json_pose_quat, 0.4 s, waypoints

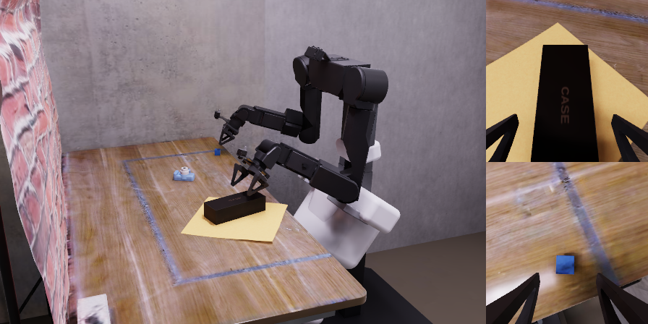R 299 -483 68, 56 -22 -80, -37 -93 0, 60. L 429 131 95, 70 16 -70, 23 -97 0, 99. Camera 1004 1678 791, -33 -88 -34, -94 35 0
{"right": {"position": [0.299, -0.483, 0.068], "rotation": [0.059, 0.931, -0.179, 0.311], "gripper": 0.060}, "left": {"position": [0.429, 0.131, 0.095], "rotation": [0.044, -0.915, -0.105, -0.386], "gripper": 0.099}}

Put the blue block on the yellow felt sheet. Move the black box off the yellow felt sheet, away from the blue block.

{"right": {"position": [0.315, -0.487, 0.027], "rotation": [0.061, 0.930, -0.187, 0.310], "gripper": 0.062}, "left": {"position": [0.449, 0.139, 0.055], "rotation": [0.044, -0.915, -0.108, -0.385]}}
